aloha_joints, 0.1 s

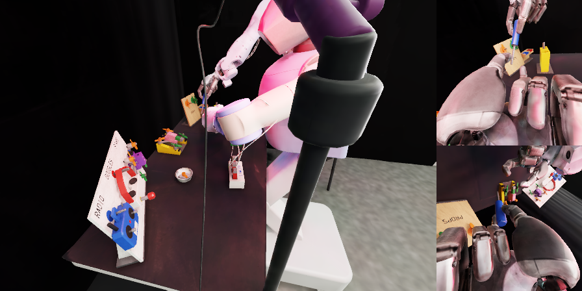R joints 153 -35 -91 110 -6 -21 3, 474 -247 210, 12 55 -83, -79 56 25, 18, tips -49 -75 197, -46 -102 198, -28 -75 101, -8 -76 93, 11 -84 84. L joints 79 -22 -14 84 65 -14 -11, 438 -155 159, 33 -91 27, -36 -38 -85, 33, tips -49 74 196, -47 116 195, -28 79 96, -7 80 91, 13 87 82. Camera 236 816 597, 12 -82 -55, -99 -15 0
[1.375, -0.378, -0.239, 1.465, 1.127, -0.240, -0.199, 0.34, -0.049, 0.074, 0.196, -0.047, 0.116, 0.195, -0.028, 0.079, 0.096, -0.007, 0.080, 0.091, 0.013, 0.087, 0.082, 2.671, -0.610, -1.584, 1.927, -0.109, -0.359, 0.058, 0.20, -0.049, -0.075, 0.197, -0.046, -0.102, 0.198, -0.028, -0.075, 0.101, -0.008, -0.076, 0.093, 0.011, -0.084, 0.084]

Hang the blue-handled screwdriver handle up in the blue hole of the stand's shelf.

[1.398, -0.381, -0.260, 1.479, 1.082, -0.246, -0.182, 0.36, -0.049, 0.074, 0.196, -0.047, 0.116, 0.195, -0.028, 0.079, 0.096, -0.007, 0.080, 0.091, 0.013, 0.087, 0.082, 2.686, -0.592, -1.594, 1.914, -0.103, -0.337, 0.030, 0.10, -0.049, -0.075, 0.197, -0.046, -0.102, 0.197, -0.028, -0.074, 0.101, -0.008, -0.076, 0.093, 0.011, -0.084, 0.084]
